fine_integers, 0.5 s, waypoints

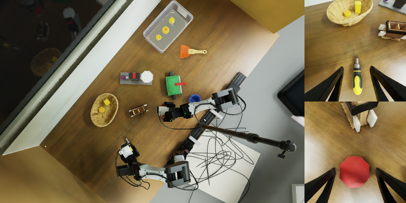R 267 101 27, 45 34 -82, 60 -80 0, 81. L 305 415 104, 65 -24 -72, -35 -94 0, 54. Camera 314 157 1424, 4 -5 -100, -77 -64 0
26674,10137,2712,-26847,-9014,-8332,8140,30459,41534,10424,27554,-4901,11043,5442

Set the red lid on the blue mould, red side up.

26498,10422,2406,-26806,-9254,-8119,8234,30471,41526,10428,27548,-4917,11056,5472
